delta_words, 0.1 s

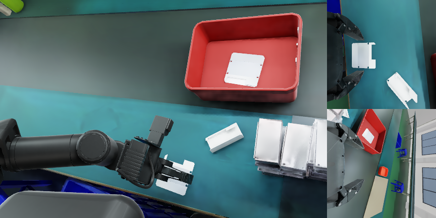R 173 647 314, -11 59 80, 99 1 13, 108. L -350 854 136, 0 100 0, 94 0 -35, 108. Camera 854, -39 85 35, 91 41 0

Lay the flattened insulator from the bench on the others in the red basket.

L right 1 down 3 tipaway 0
